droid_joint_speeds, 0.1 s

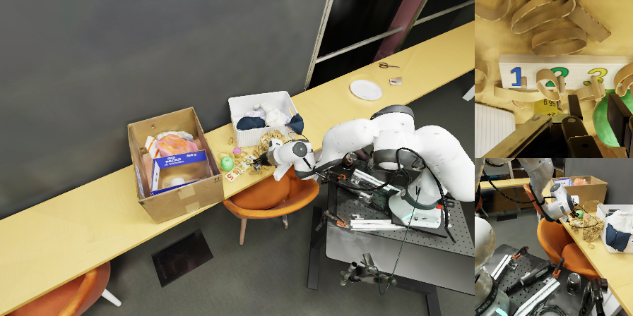R joints 19 49 -26 -107 -25 190 57, 757 -27 85, 60 -17 -78, 35 93 6, 27. Camera 620 712 1151, 17 -57 -81, -96 -29 0

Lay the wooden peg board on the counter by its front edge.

[-0.09, 0.04, 0.05, 0.07, -0.07, 0.10, -0.11, 0.70]
